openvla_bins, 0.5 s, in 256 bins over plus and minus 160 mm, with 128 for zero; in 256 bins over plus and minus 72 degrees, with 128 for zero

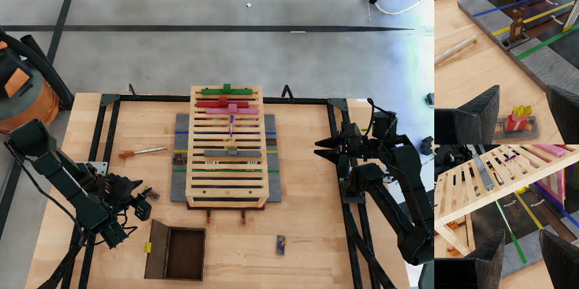R 310 11 909, -91 -2 42, 32 -69 65, 30. L -241 140 985, 56 -35 75, 78 52 -34, 39. Camera 1047, 0 -41 -91

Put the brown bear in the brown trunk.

128 128 128 128 128 128 96 153 72 137 121 130 104 127
